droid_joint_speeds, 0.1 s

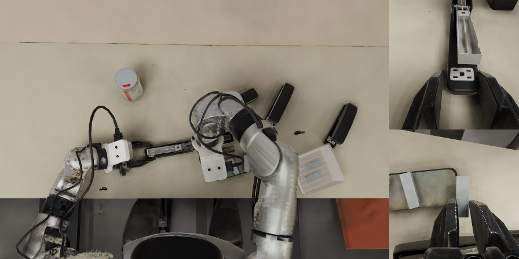R joints -102 -26 120 36 27 -70 70, 209 -61 49, -44 -11 -89, -21 98 -1, 12. L joints -10 45 -17 4 -22 -2 -60, 228 84 10, 19 -88 -43, -98 -22 1, 29. Camera 153 -2 855, 16 -3 -99, 3 -100 3

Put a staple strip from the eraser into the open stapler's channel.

[-0.17, -0.19, 0.04, -0.44, 0.22, 0.79, -0.21, 0.90, 0.00, 0.00, 0.00, 0.00, 0.00, 0.00, 0.00, 1.00]
